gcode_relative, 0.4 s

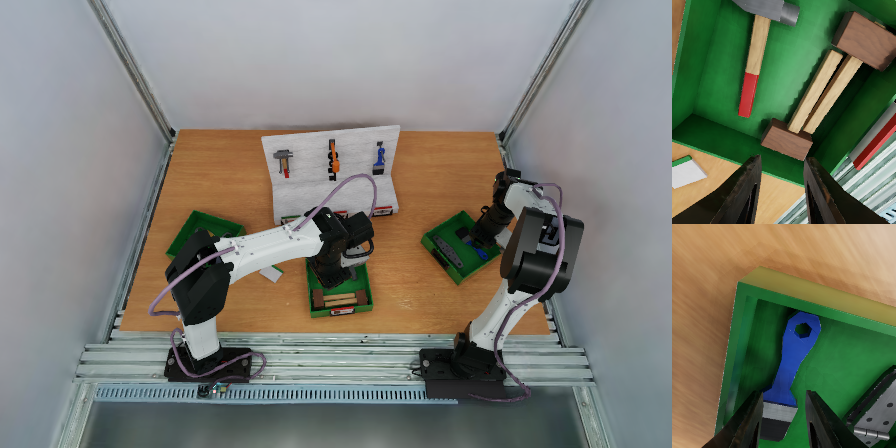R 320 -398 42, 1 2 -100, -75 66 1, 26. L 181 19 105, 0 0 -100, -84 -54 0, 27. Camera -156 5 951, 50 0 -86, 0 -100 1

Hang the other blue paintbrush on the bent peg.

T1 G91 G1 X-4.4 Y1.9 Z-8.9 A0.1 B0.9 C0.2 S27.2
T2 G91 G1 X0.0 Y0.0 Z0.0 A0.0 B0.0 C0.0 S25.8
